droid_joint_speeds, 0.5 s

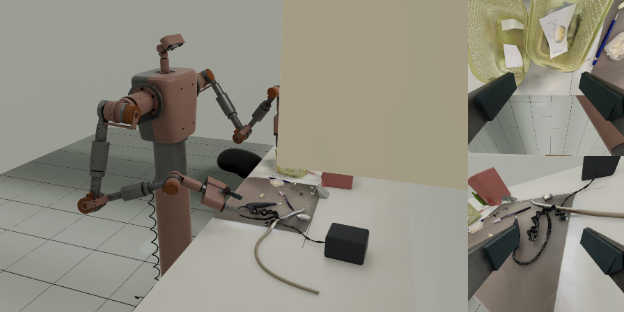R joints 86 -74 -100 -114 28 44 6, 433 -221 83, 81 38 -45, 27 -92 -28, 78. L joints -120 -86 103 -113 -14 140 -20, 451 415 158, 1 2 -100, -1 -100 -2, 78. Camera 941 -1680 859, -32 88 -34, 94 34 0

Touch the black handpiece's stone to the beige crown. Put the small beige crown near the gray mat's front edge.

[0.93, -0.02, -0.71, 0.24, 0.17, 0.73, 0.29, 0.00, 0.00, 0.00, 0.00, 0.00, 0.00, 0.00, 0.00, 0.00]
